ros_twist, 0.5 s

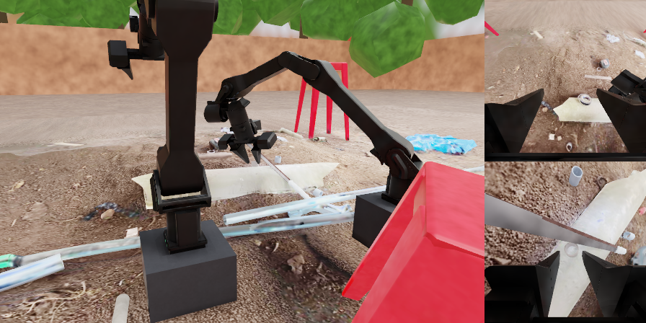R 400 -51 117, 14 -37 -92, -79 -60 13, 36. L 355 250 378, 76 0 -64, 0 -100 -1, 86. Camera -484 335 372, 90 -36 -26, -37 -93 0

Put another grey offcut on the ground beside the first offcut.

right_twist: {linear: {x: 0.001, y: -0.005, z: -0.009}, angular: {x: 0.01, y: -0.01, z: -0.01}}
right_gripper: {position: 0.000}
left_twist: {linear: {x: 0.000, y: 0.000, z: 0.000}, angular: {x: 0.00, y: 0.00, z: 0.00}}
left_gripper: {position: 0.086}
